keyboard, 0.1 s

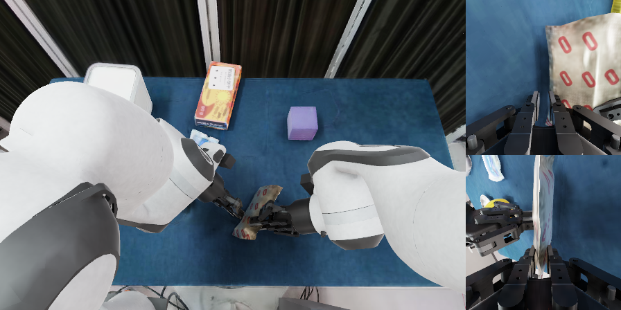R 60 782 132, -77 64 -2, 60 71 -36, 12. L 6 828 170, 53 79 -31, 67 -62 -41, 13. Camera 865, 0 93 36, 100 0 0

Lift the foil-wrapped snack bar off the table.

R> d5 r14 w4 i1 q1 j2 x12 L> a4 r15 w4 q1 l1 z41
